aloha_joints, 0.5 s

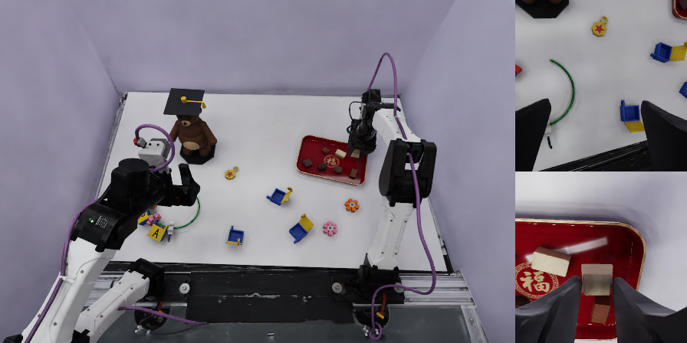R joints -4 123 99 -48 4 10, 451 -339 48, 30 -8 -95, -24 -97 1, 27. L joints -22 42 56 -47 1 -17, 208 205 251, 77 -32 -54, -22 -94 24, 87. Camera -172 12 949, 52 0 -86, -1 -100 0
[-0.392, 0.730, 0.978, -0.820, 0.009, -0.301, 1.00, -0.070, 2.155, 1.721, -0.838, 0.064, 0.169, 0.32]

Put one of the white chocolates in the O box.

[-0.392, 0.730, 0.978, -0.820, 0.009, -0.301, 1.00, 0.309, 2.208, 1.998, -1.190, 0.047, -0.036, 0.19]
